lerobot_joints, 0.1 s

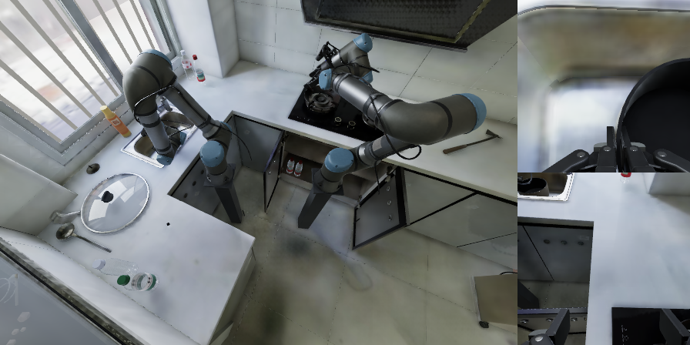R joints -69 -69 -123 -46 117 -43, 418 -155 326, 28 61 -74, 94 -34 8, 87. L joints -3 -119 -143 18 77 15, 219 762 -39, 26 43 -86, 92 -38 9, 7. Camera -562 7 977, 52 7 -85, 8 -100 -3
{"right_j1.pos": -68.7, "right_j2.pos": -69.3, "right_j3.pos": -123.3, "right_j4.pos": -45.9, "right_j5.pos": 117.0, "right_j6.pos": -43.2, "right_grip.pos": 100, "left_j1.pos": -2.9, "left_j2.pos": -118.7, "left_j3.pos": -142.8, "left_j4.pos": 17.8, "left_j5.pos": 77.5, "left_j6.pos": 14.8, "left_grip.pos": 8}

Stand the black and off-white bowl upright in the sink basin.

{"right_j1.pos": -68.7, "right_j2.pos": -69.3, "right_j3.pos": -123.3, "right_j4.pos": -45.9, "right_j5.pos": 117.0, "right_j6.pos": -43.2, "right_grip.pos": 100, "left_j1.pos": -3.4, "left_j2.pos": -124.4, "left_j3.pos": -143.0, "left_j4.pos": 23.6, "left_j5.pos": 77.7, "left_j6.pos": 14.3, "left_grip.pos": 0}
